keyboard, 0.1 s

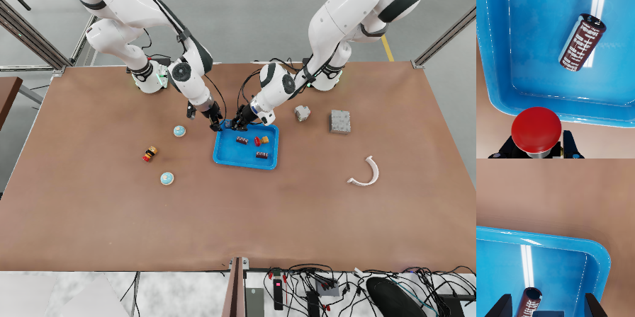R -99 817 467, 27 96 0, -1 1 100, 67. L -29 820 463, -58 82 0, 3 1 -100, 40. Camera 948, -1 94 33, 100 1 0

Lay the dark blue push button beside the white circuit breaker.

R> a26 r2 s5 q3 j1 L> d25 f2 w12 e6 x40
